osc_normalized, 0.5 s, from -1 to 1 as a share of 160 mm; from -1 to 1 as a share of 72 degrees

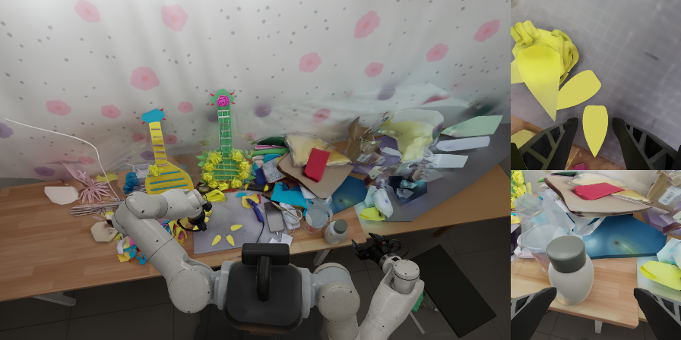R 253 -410 155, 75 31 -58, 38 -93 0, 82. L 359 311 15, 0 0 -100, -80 -61 0, 36. Camera -153 11 1331, 53 2 -85, 3 -100 -1

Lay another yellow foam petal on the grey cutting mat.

[0.000, 0.000, 0.000, 0.000, 0.000, 0.000, -1.00, -0.006, -0.007, -0.010, -0.002, 0.000, -0.001, 0.62]
